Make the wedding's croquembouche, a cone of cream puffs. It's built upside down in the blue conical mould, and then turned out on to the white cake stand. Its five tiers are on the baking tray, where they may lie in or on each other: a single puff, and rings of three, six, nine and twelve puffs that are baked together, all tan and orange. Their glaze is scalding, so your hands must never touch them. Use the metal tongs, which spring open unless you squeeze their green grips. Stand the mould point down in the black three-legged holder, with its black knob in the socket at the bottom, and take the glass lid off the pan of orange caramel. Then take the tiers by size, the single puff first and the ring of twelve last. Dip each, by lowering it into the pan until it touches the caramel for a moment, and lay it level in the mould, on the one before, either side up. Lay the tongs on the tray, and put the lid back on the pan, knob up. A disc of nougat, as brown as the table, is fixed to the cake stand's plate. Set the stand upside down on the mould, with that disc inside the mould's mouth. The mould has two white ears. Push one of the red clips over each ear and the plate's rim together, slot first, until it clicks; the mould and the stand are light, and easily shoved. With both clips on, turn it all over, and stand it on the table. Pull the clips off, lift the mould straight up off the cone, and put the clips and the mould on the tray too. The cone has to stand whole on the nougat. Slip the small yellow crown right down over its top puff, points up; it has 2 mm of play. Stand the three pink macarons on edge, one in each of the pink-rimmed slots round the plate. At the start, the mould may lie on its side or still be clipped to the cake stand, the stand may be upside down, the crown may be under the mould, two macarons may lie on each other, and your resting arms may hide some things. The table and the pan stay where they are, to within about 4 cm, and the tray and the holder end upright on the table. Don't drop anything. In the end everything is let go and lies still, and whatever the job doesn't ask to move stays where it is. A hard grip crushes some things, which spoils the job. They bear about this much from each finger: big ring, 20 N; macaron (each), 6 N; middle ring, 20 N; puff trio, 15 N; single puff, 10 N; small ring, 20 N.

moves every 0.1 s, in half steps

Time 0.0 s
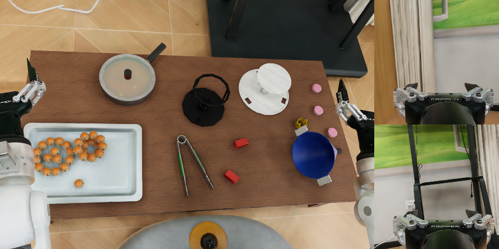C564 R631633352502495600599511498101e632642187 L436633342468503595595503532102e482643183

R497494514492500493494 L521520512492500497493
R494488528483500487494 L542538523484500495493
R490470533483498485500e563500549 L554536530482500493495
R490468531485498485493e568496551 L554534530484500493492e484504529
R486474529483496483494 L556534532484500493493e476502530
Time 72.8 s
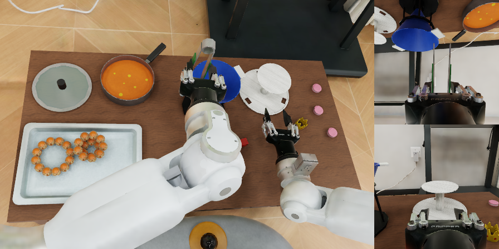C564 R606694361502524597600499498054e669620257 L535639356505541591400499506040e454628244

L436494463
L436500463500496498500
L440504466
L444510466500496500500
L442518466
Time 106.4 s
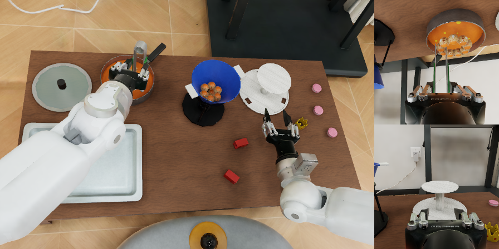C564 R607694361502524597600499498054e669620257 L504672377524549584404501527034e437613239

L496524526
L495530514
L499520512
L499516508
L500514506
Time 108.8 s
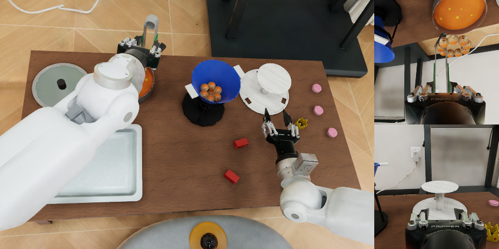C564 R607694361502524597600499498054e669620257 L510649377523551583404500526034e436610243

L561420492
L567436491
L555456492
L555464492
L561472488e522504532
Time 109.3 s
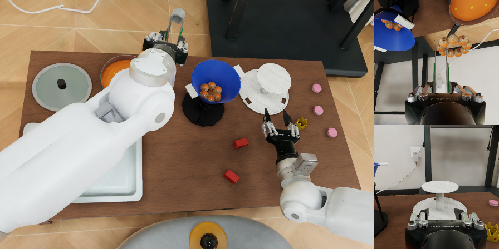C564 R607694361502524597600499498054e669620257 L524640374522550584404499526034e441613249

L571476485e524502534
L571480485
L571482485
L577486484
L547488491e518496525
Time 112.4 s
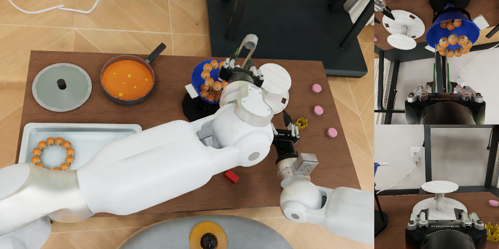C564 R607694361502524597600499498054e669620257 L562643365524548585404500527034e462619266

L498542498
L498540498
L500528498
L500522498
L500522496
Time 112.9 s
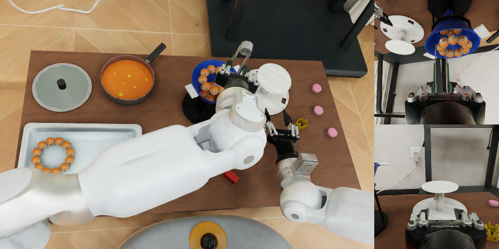C564 R607694361502524597600499498054e669620257 L562649366523548585404500527034e462620265

L500524496
L500524496
L500522498
L500520496
L502514496498500500505
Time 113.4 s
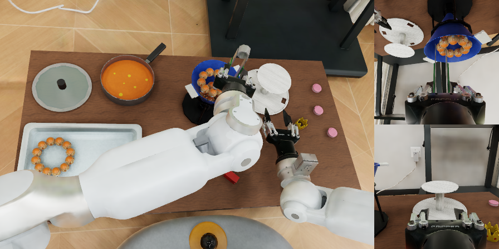C564 R607694361502524597600499498054e669620257 L562652366523548584404500527034e462621264

L502510496
L502508496
L502506496
L502506496
L502504498498502500514
L502504498
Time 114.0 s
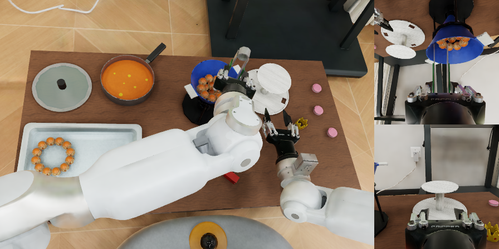C564 R607694361502524597600499498054e669620257 L562653365524549584404500527042e462621264

L498502500500500500496
L498500500500500500488
L500500500500500500489
L500502500500500500495
hold
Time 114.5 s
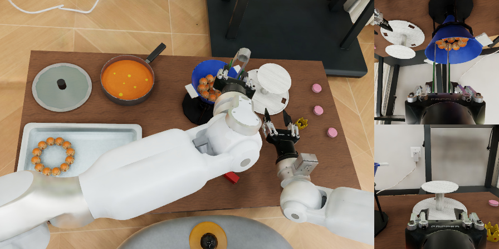C564 R607694361502524597600499498054e669620257 L562653365524549584404500527037e461620264

hold
hold
L500500500500500500507
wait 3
L496462498
L494422498
L473420492
L449448480
L444480476
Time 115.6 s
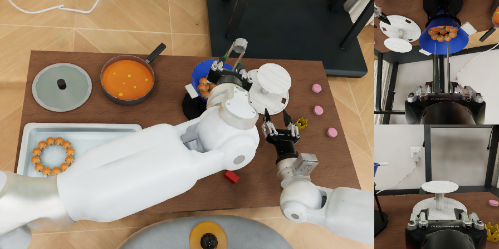C564 R607694361502524597600499498054e669620257 L555642362523549584404500527037e455617262

L448484472502498500514
L444488470
L436490467500498500496
L461490481500500500488
L463490479500500500489
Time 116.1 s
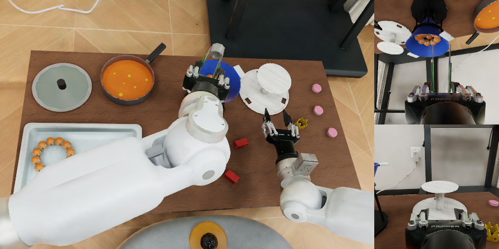C564 R607694361502524597600499498054e669620257 L542640356522549584403499526041e443613253

L448490472500498498495
L434490469
L463494479
L463494479
L448494472
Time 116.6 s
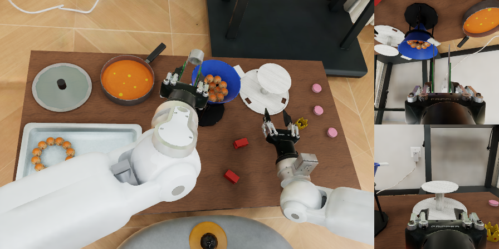C564 R607694361502524597600499498054e669620257 L529639349522549584403500525040e433606242

L432494471
L436500469500498500500
L436506467
L440508470
L440514472502498502500e472460440
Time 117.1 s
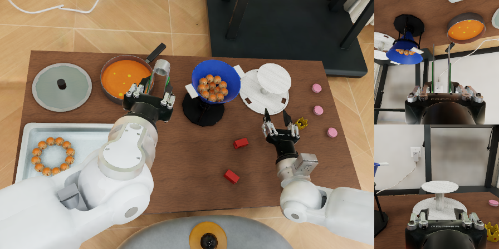C564 R607694361502524597600499498054e669620257 L513640342521548585403500524040e422593227

L438520469e476458440
L442528468
L442530472498496500500
L444536472
L442542472
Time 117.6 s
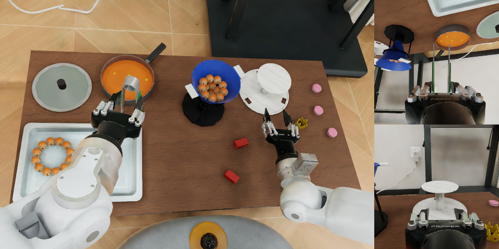C564 R607694361502524597600499498054e669620257 L499647335520548586403501523040e418582215

L440544472
L442546472
L442548472500498502500
L463532483
L463534481
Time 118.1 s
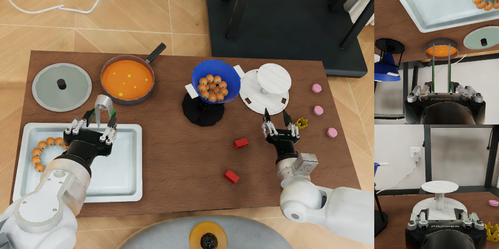C564 R607694361502524597600499498054e669620257 L487656329519547586402500522040e416574209

L455534479500498500500
L438548471
L463530481
L463530481
L455534479
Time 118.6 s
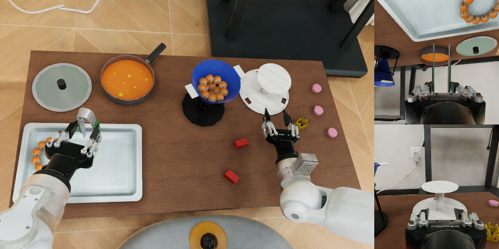C564 R607694361502524597600499498054e669620257 L477663324519547586402500522040e416570207

L442546474498496502500
L459532483
L473524486
L473520488
L471522486
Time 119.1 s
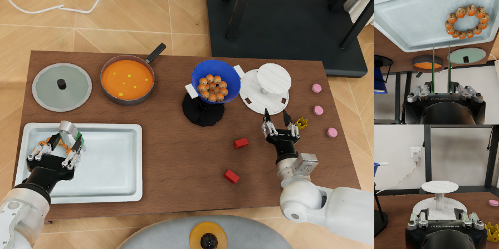C564 R607694361502524597600499498054e669620257 L468671320518548586402500520040e416569206

L475518488
L481514491
L484512493
L486510495
L486510495
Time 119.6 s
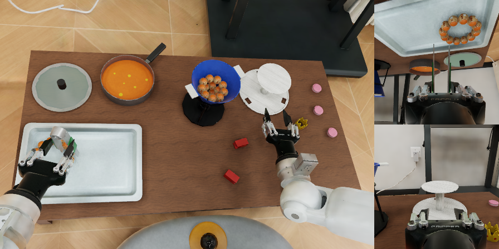C564 R607694361502524597600499498054e669620257 L464674318517548586402500520040e416568206

L486510493
L488510493
L492506495
L496502500
hold
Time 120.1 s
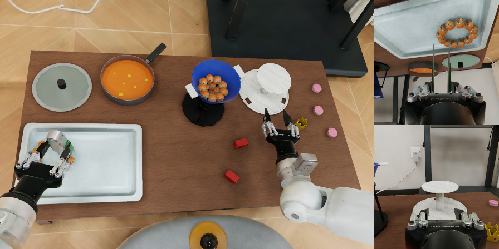C564 R607694361502524597600499498054e669620257 L462675317517548586402499520040e416568206

hold
L500514500496500500500
L502524498492500501500
L504524500492500501500
L504514504
L500510506
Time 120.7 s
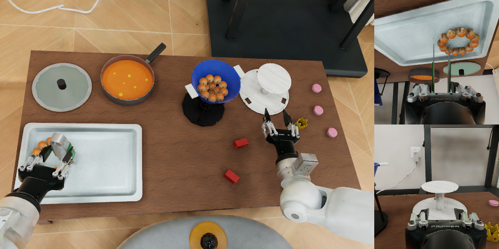C564 R607694361502524597600499498054e669620257 L463680316517552583402500520040e416571207

L500512504
L500514502
L500516500
L500516500
L500508500498500500481
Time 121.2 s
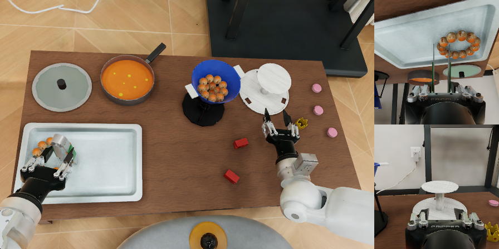C564 R607694361502524597600499498054e669620257 L463684317517552583402500520038e416573207

L500502500498500500481
L500500500500500500487
L500498502500500500488
L500498502500500500488
L500498502500500500488
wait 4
L500464502
L500430502
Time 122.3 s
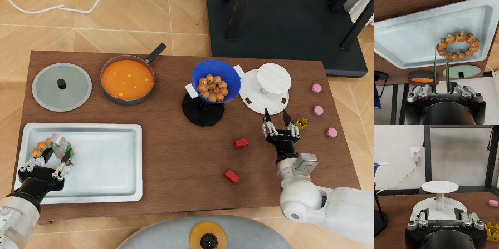C564 R607694361502524597600499498054e669620257 L462680316517554583402500520034e416571207

L514424523
L531442538
L542466553502502500490
L544484561
L545492565
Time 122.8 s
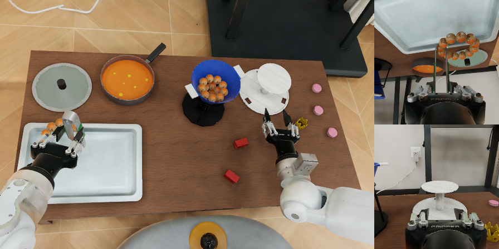C564 R607694361502524597600499498054e669620257 L470671327518554582402500521034e416572208

L525494544
L523494544502502498490
L530500552
L541494565
L525494542
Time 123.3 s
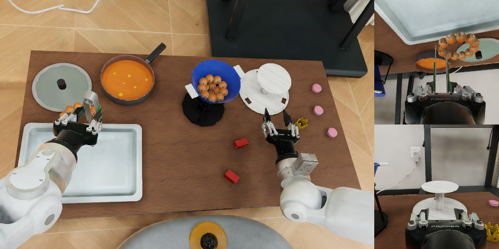C564 R607694361502524597600499498054e669620257 L479670339519553582403501522034e418583214

L523494542
L528498554500502502490
L543492565
L523492544e515542521
L523496542e518542521
